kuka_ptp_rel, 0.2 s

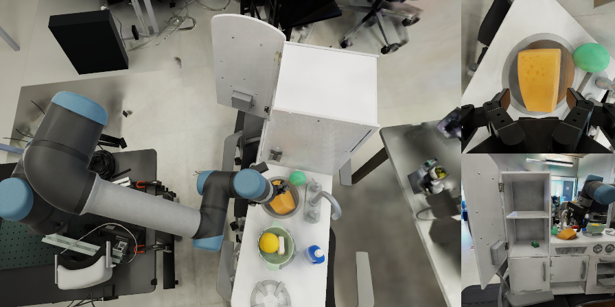R joints -194 -49 84 -144 -79 -119, 798 -4 159, 36 11 -93, 88 28 38, 74. Camera 633 -270 1133, 3 41 -91, 100 -7 0

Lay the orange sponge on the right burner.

PTP_REL {A1 0.25, A2 1.23, A3 -0.54, A4 -0.56, A5 -0.25, A6 0.29}
GRIP(74.1)
